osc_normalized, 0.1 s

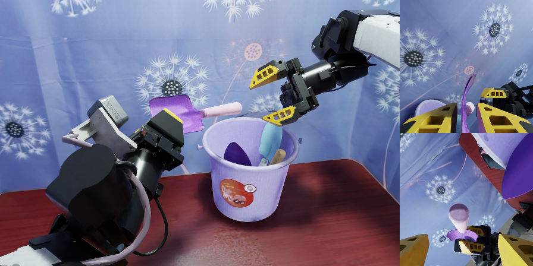R 364 -121 292, 9 92 -39, -67 -24 -71, 60. L 273 72 321, 88 -38 28, -46 -55 70, 15. Camera -163 88 563, 84 -14 -53, -17 -99 0

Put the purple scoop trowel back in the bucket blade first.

[0.008, 0.063, -0.015, -0.029, 0.074, 0.028, -0.25, 0.000, 0.000, 0.000, 0.000, 0.000, 0.000, 1.00]
